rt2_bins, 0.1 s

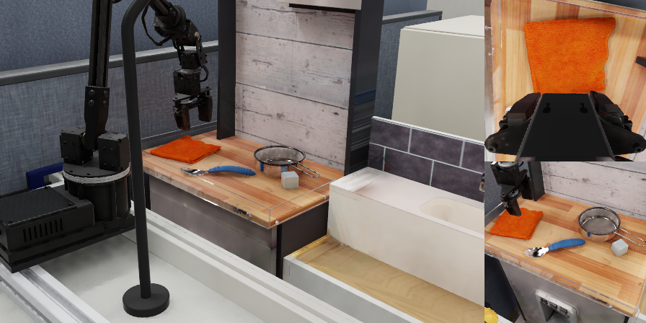R 288 143 76, 4 -1 -100, 98 18 4, 52. Camera -348 -695 394, 63 69 -36, 74 -67 0

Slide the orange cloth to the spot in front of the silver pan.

0 129 131 125 128 129 130 0
